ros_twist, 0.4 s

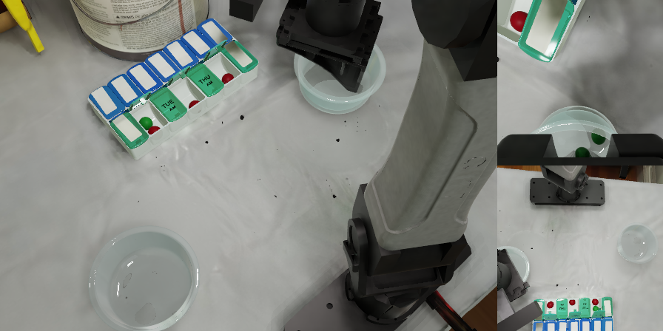R 192 -157 21, 2 3 -100, 49 -87 -2, 14. Camera -21 186 558, 34 -29 -89, -64 -76 0

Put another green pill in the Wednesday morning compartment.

twist: {linear: {x: 0.008, y: 0.024, z: 0.110}, angular: {x: 0.04, y: -0.13, z: -0.07}}
gripper: {position: 0.000}
